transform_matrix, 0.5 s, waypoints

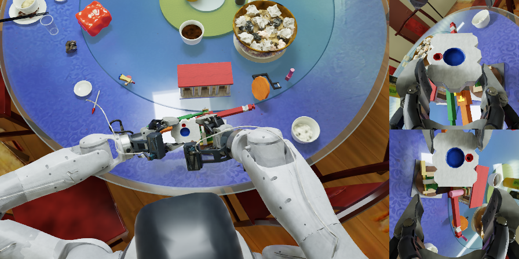R 360 -40 325, 45 54 -71, 77 17 62, 85. L 377 32 287, 33 -93 -14, -76 -17 -62, 69. Camera 58 -22 1139, 36 1 -93, 1 -100 -1
right matrix: -0.450 0.770 0.453 0.360 0.826 0.166 0.539 -0.040 0.339 0.616 -0.711 0.325; gripper: 0.085
left matrix: -0.556 -0.764 0.328 0.377 -0.313 -0.173 -0.934 0.032 0.770 -0.622 -0.143 0.287; gripper: 0.069

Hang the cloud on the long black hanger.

right matrix: -0.452 0.774 0.443 0.347 0.809 0.146 0.569 -0.048 0.376 0.616 -0.693 0.340
left matrix: -0.536 -0.780 0.323 0.367 -0.312 -0.173 -0.934 0.040 0.784 -0.602 -0.150 0.284; gripper: 0.029
